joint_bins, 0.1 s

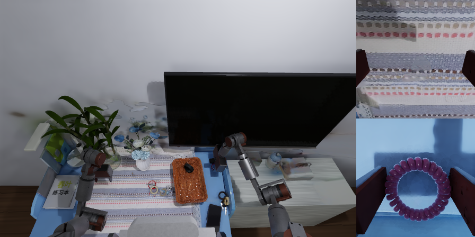R joints 150 -72 -122 -63 49 108 -67, 555 -280 45, 0 17 -99, 100 -1 0, 52. L joints -115 -86 104 -109 -12 132 -18, 463 432 86, -1 0 -100, -2 -100 0, 84. Camera -51 -37 1222, 67 -1 -75, -2 -100 -1

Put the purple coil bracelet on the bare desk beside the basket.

127 128 127 130 127 126 127 144 128 128 128 128 128 128 128 255
